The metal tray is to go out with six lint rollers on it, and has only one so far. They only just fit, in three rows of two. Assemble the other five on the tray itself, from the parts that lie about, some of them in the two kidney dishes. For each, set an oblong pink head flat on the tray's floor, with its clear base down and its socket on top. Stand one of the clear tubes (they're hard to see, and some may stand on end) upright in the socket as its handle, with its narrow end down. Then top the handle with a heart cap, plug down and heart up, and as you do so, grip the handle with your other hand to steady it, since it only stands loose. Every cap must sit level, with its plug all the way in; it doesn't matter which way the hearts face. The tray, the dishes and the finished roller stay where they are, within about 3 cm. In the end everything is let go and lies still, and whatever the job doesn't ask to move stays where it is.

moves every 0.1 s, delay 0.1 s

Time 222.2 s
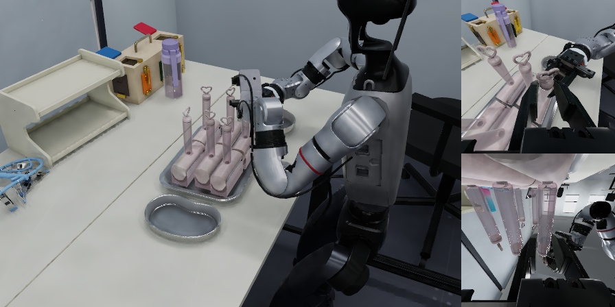C536 R507652498439503421579499439027e569627539 L507648501491545589599499511028e522650432

R497494501 L499491503504501502500
R498494501 L500492503504501502500
R498495501 L500494502
R499496501 L500496501
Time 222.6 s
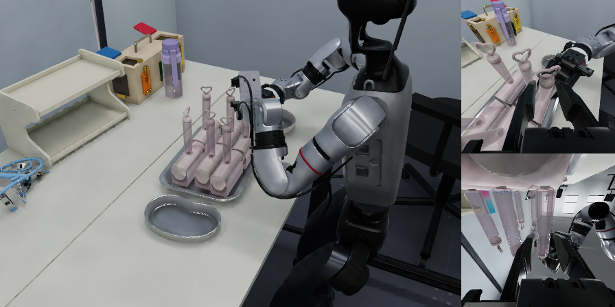C536 R507652498440503420580498439031e569627539 L507647501490544589599499511031e522650432

R499497500 L500498500
R501498503 L500495498
R503499505 L500492496
R508500512 L501487492
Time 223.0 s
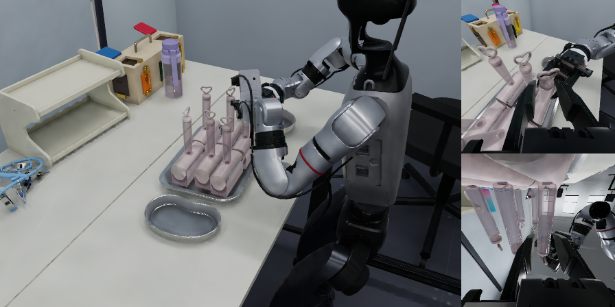C536 R507652499439502421579499439031e570627539 L507646501490543590599500511031e522650432

R512501516 L503483489
R510504520505496491500 L503482488
R505505521511492483500 L503483488
R503507529519490480500 L503480485499500499500
